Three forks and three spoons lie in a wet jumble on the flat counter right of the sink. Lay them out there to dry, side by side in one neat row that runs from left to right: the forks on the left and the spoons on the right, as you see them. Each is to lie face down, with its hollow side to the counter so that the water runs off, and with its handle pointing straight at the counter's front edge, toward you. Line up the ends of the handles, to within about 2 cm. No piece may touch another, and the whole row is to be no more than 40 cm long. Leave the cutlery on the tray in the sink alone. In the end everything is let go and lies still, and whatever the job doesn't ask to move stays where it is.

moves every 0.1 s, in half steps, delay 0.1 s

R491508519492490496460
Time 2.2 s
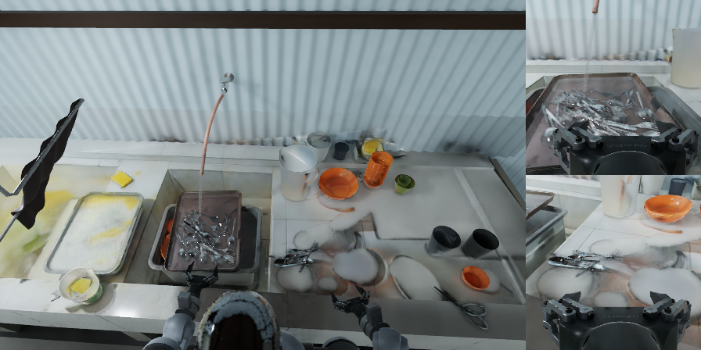C549 R573780344479559578597501526103e574736203 L432782376513529595599499486102e405752214

R482516535482478495460
R471518558475466489460
R468524570471460486460e793340664
R465542564465452478463e763310724
R468546566465452474475e684318762
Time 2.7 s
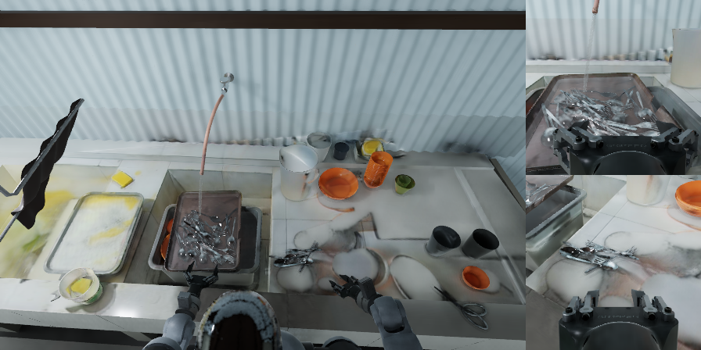C549 R566785357465575556586502550035e608716232 L432782376513529595599499486102e405752214

R474540570468454472490e611268802
R482534571472456471500
R489534561476462471500e453270783
R493532554480466471500e420348725
R500522528491480482500
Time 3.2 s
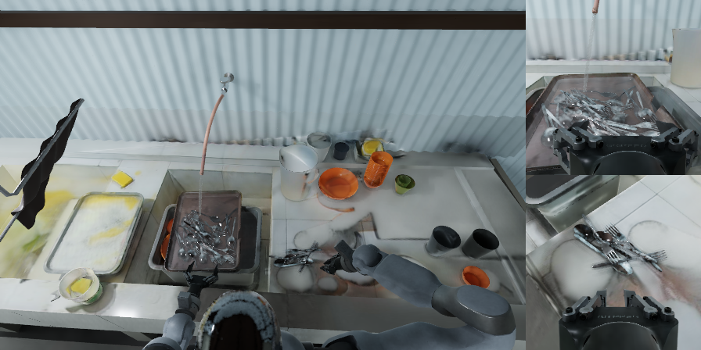C549 R558792373468591525564501577025e625671290 L432782376513529595599499486102e405752214

R502510508498494496500
R502504498
hold
hold
hold
R468508510498492496500 L517494489501504486460
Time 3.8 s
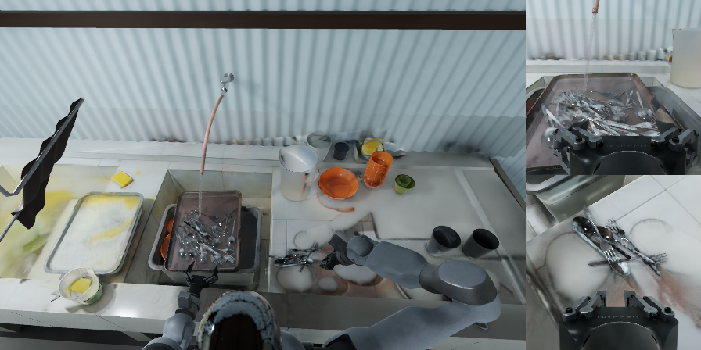C549 R558793375469592524562501578025e617665305 L432782376513529595599499486102e405751213

R437512521496484494500 L535488476502506470460
R400514537496474492500 L550484463500508456460
R384518544495470490500 L562480457499512448469e487468473
R372524545495468490500e379490633 L566476454497514446481e473466477
R372526547495468490500e368498621 L570482452493518446491
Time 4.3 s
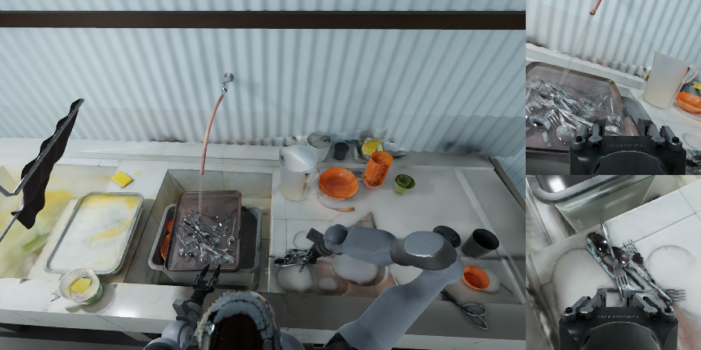C549 R535797382472595513545501589025e600663326 L446777367532520593589460478044e405747208

R376530547495468488500 L570480452489518445500
R376532549497470488500 L566482452487518447500
R394528542498474492500 L566482452483520447500e480484497
R412522537500478492500 L568484452481522445500e474488503
R453512525502490496500e437508525 L570484452479524449500
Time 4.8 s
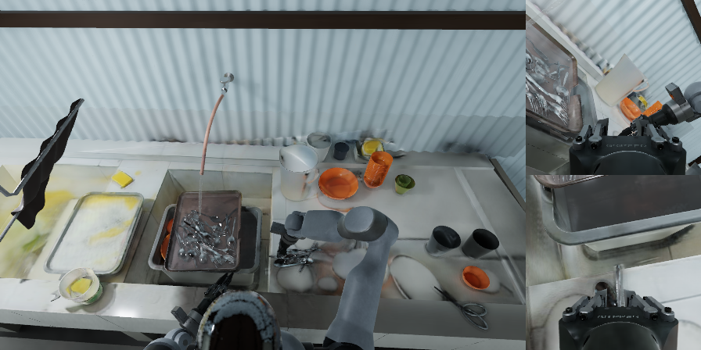C549 R508805392478598504522501598025e573666347 L465770355555508583552419473043e402743206

R480504509 L568486452475524449500
R504502504 L556484461478522459500
R502498506 L546488469482520467500
R500498504 L525492483491510482500
R500498504 L508500496e484498507
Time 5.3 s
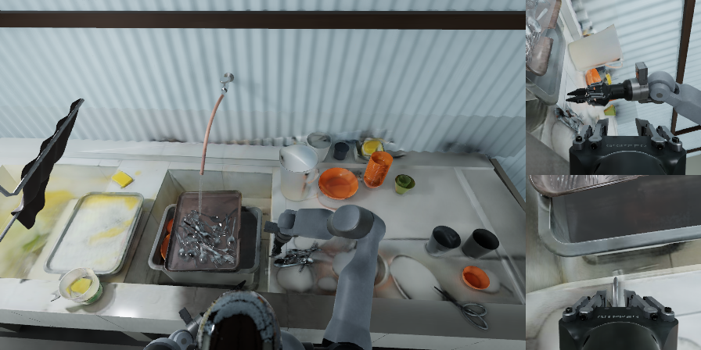C549 R505805393478598504520501598025e567667349 L477766346570500572518403482043e399743208

R500498502 Le484496505
hold
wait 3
R498506500
R498510500
R500512500
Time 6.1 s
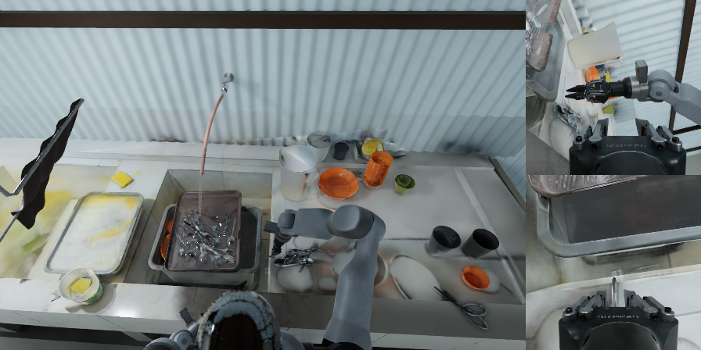C549 R505806394478598504520500598025e567667349 L478766346570500572518403482043e398743208

R502512498
R500514500498502500500
R500516500
R500516498
R500514498
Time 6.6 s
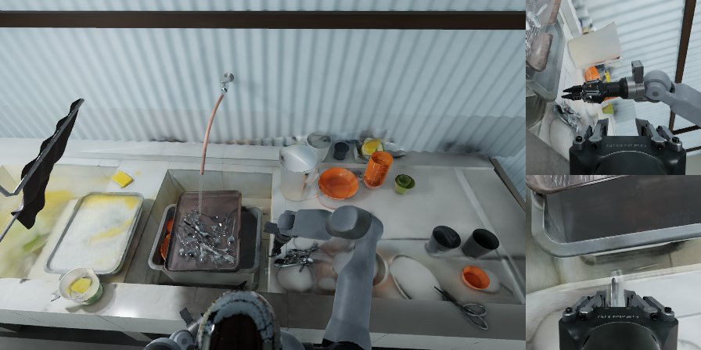C549 R505809394478598504521501598025e566670350 L478766346570500572518403482043e398743208

R500514498500502500500
R500514500
R500516498
R500516498
R500514500
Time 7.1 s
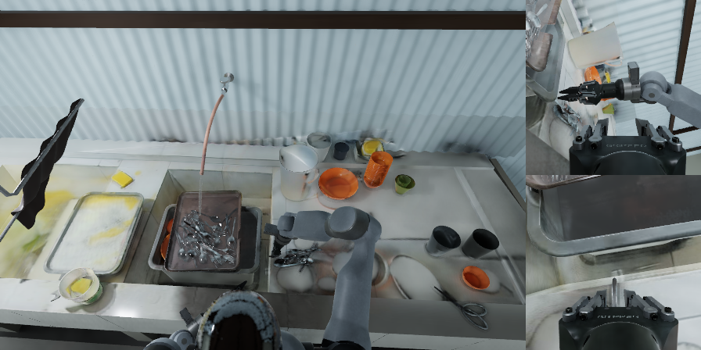C549 R505812394478597504522501598025e566672351 L478766346570500572518403482043e398743208

R502514500
R502514500
R502516498
R500516498
R500514500
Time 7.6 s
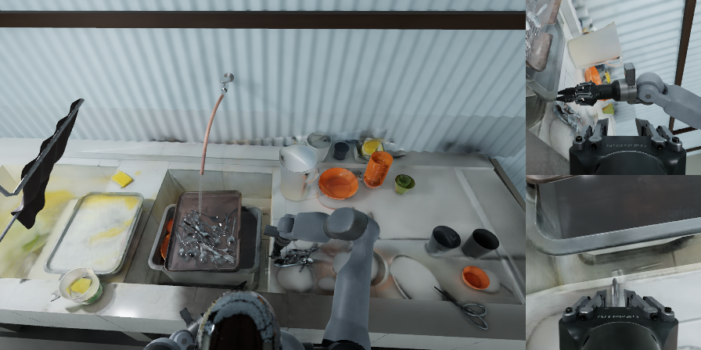C549 R505815393478597504522501598025e566674351 L478766346570500572518403482043e398743208

R502512500
R502512500
R502514500
R502514500
R502512500
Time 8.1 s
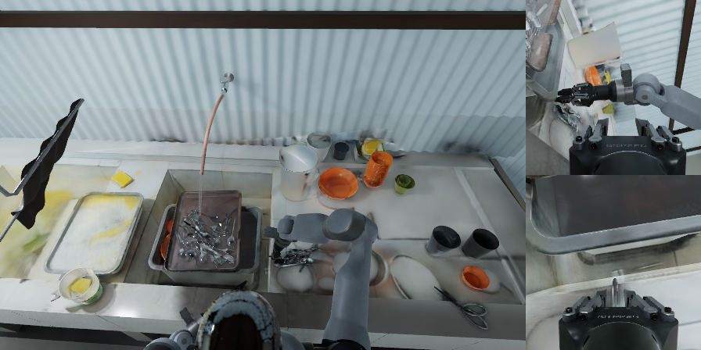C549 R505817394478597504522501598025e565676352 L478766346570500572518403482043e398743208

R500500500
R500500500
hold
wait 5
R500500498500500500475
R500500500500500500475
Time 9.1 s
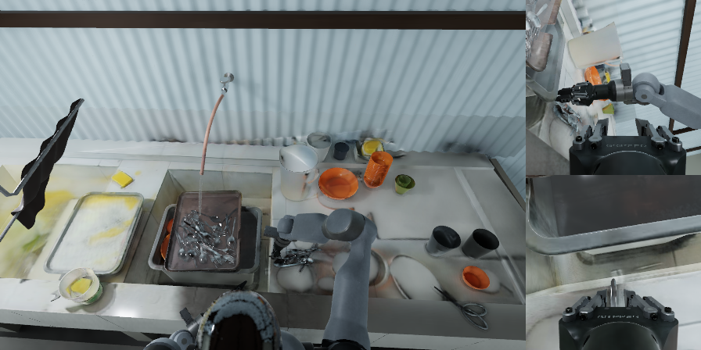C549 R505817394478598504522501598015e565676352 L478766346570500572518403482043e397742209

R500500500500500500485
R500500500500500500493 Le478494507
R500496500500500500493 L502500500e475494511
R500490500500500500493 L504502500
R500470500 L529500510498506498500
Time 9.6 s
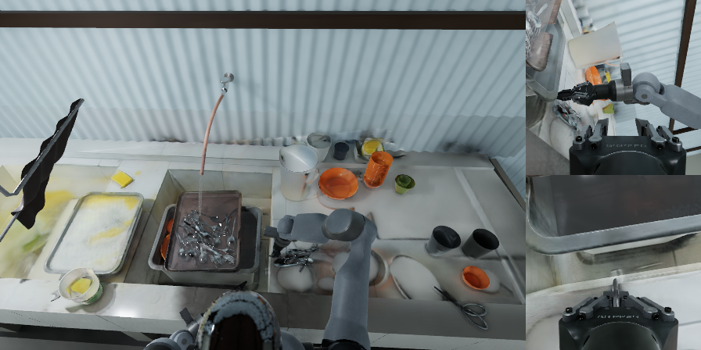C549 R505817394479598504522501598008e566674351 L478766346570500571518403482043e395744212

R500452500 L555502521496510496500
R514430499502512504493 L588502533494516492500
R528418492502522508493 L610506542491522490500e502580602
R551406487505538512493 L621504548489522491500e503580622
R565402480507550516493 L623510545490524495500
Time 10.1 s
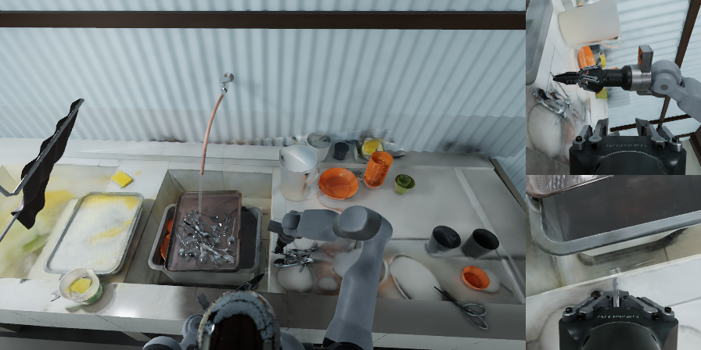C549 R511800393476596510537500593008e577664343 L501766355580500560509401487043e399758228

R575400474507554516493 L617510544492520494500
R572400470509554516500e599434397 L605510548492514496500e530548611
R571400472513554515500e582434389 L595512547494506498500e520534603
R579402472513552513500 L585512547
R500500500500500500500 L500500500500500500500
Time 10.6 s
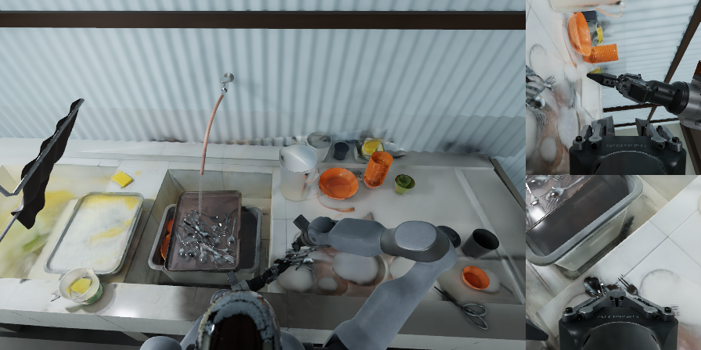C549 R531776388474591532577500563000e600653323 L528766366586499551505401490043e406771252

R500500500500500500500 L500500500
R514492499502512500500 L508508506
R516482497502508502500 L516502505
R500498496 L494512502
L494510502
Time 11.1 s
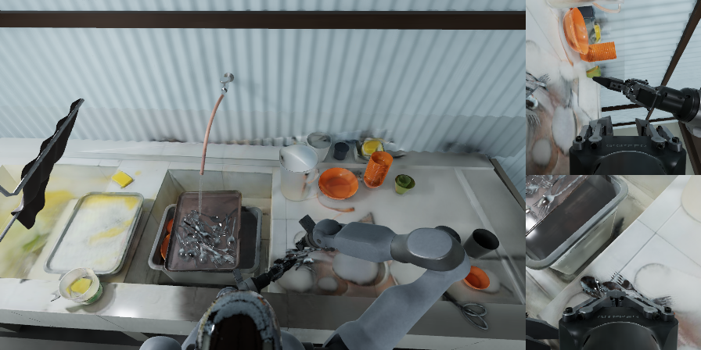C549 R530776388474591531577500564000e603651318 L528765366586498551504401489043e409772254

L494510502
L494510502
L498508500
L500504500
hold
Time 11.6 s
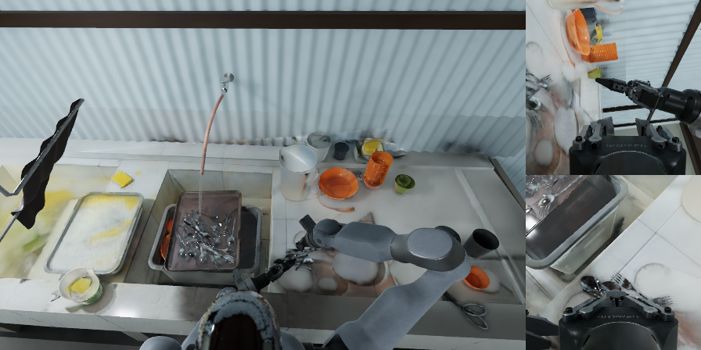C549 R531776388474591532577500564000e604651318 L528766366586499551505401490043e407771254

hold
hold
R500500500500500502514 L477500487512500507483
R500500500500500502514 L454500472525500517483
R500500500500502500512e480478505 L434498458537500524488e403456481
Re472470510 L423492452546500528500e395444476
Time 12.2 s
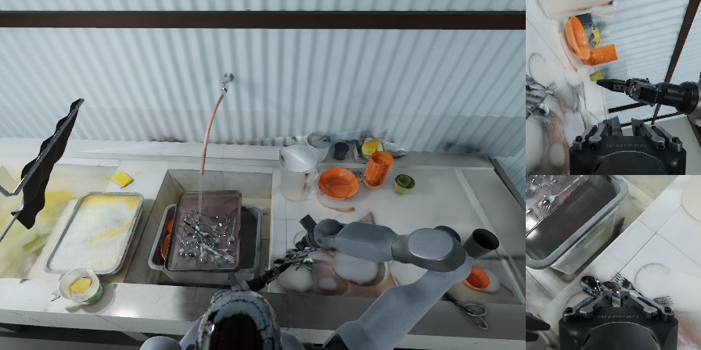C549 R531776388473591532578501563013e603651319 L519767362586500552516405474027e398767252

R498514496498492498500 L426494456550498531500
R496528492494488498500 L434492464552496531500
R495548490492480494500 L440494473552494533500
R493562488489474491500e439496555 L445498479552492535500
R493572486489472489500e425498564 L447496481552490535500
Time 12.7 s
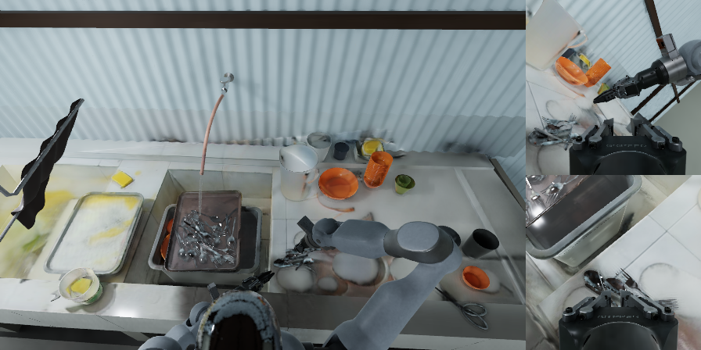C549 R529784386472593523568502574013e596651325 L502767355582501557545437436026e378753246

R495572488491468486500 L447498483552490535500
R493572486491468486500 L447500483552492537500
R491570488491470486500 L447502485550492539500
R491560490493474488500 L455500486540492534500e482464467
R494550492495478490500 L465500488531492526500e492472468
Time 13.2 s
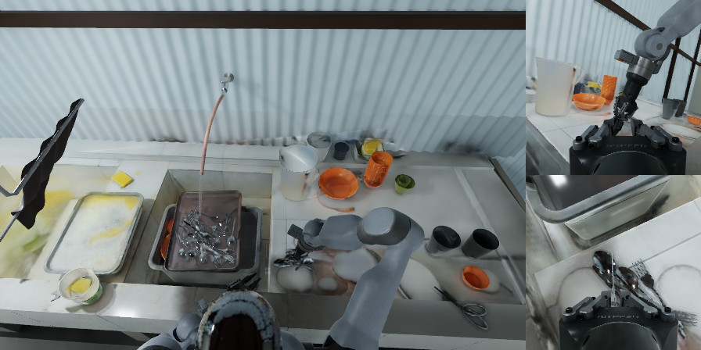C549 R527801383479597510545501589013e582655338 L488768352577501563563490423026e369742240

R498526496498490496500 L482498493517496513500
R500508498 L494498496
Re484492503
Re484492503
hold
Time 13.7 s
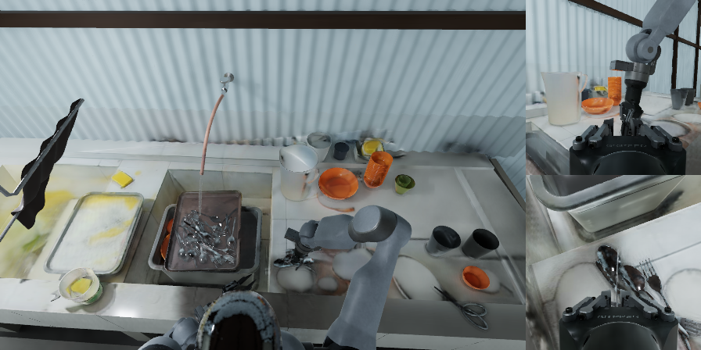C549 R527804382481598508541501591013e578657341 L485768351576501565565499424026e368739237

hold
hold
hold
hold
hold
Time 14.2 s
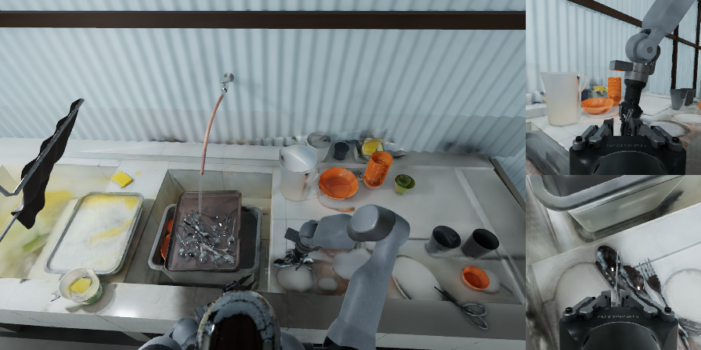C549 R527804382481598508541501591013e577656342 L486767351576501565565499424026e368739237

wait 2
R500506500
R500510500
R502512500
R504514500
R504514502
R504516502
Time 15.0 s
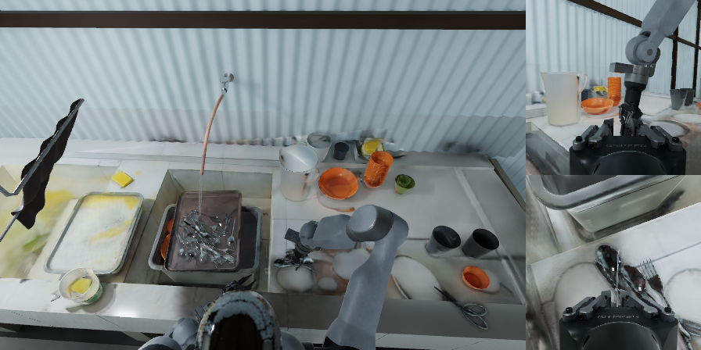C549 R527806382480598507541502591013e577657342 L486767351576501565565499424026e368739237

R504510502
R504510502
R504512502
R504516502
R504510502
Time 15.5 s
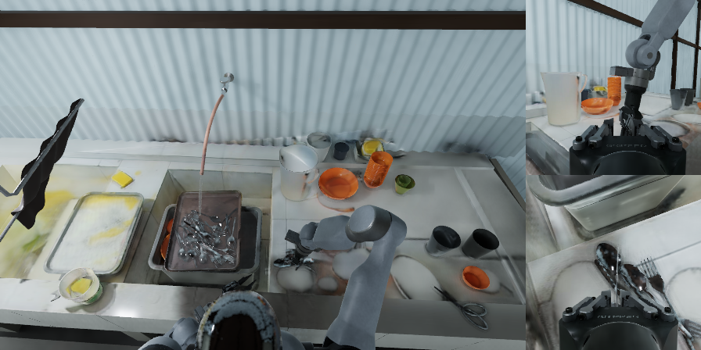C549 R527809382480598507541501591013e576659343 L486767351576501565565499424026e368739237

R502510502
R502512502
R502514500
R502514502
R502516502
